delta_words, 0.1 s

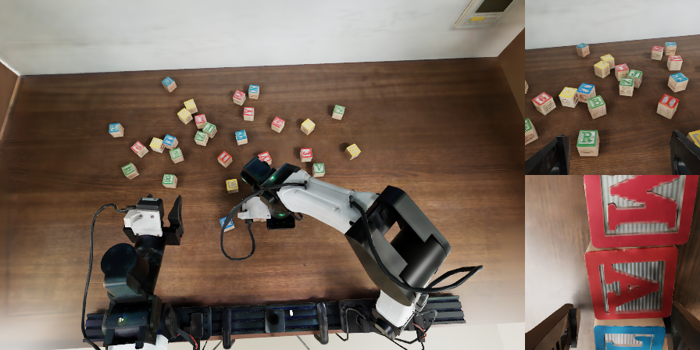R 41 778 183, 2 100 -2, -6 2 100, 56. L -219 624 179, 4 27 96, 100 2 -5, 62. Camera 794, 0 93 36, 100 0 0

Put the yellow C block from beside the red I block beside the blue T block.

R left 3 up 39 away 7 tipaway 2 tipleft 2 open 1 L right 30 down 5 away 20 tipnear 9 cw 14 tipleft 11 open 1
